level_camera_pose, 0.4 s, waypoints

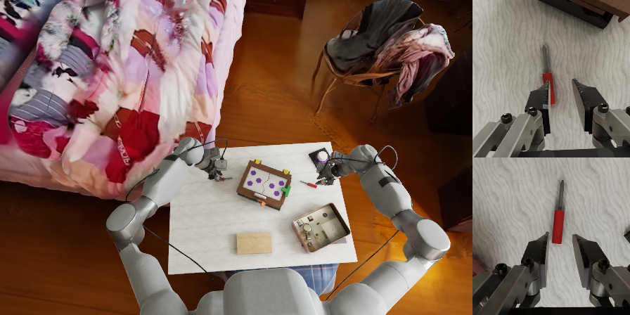R 361 1296 515, -30 95 8, 28 0 96, 25. L -80 1293 533, 30 95 3, 10 0 -100, 21. Camera 1391, -1 90 44, 100 1 0
R590824379470595508528500596025 L480823383530595503510500400021

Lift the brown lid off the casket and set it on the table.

R590824379470595508528500596026 L515814365525597492468501405020
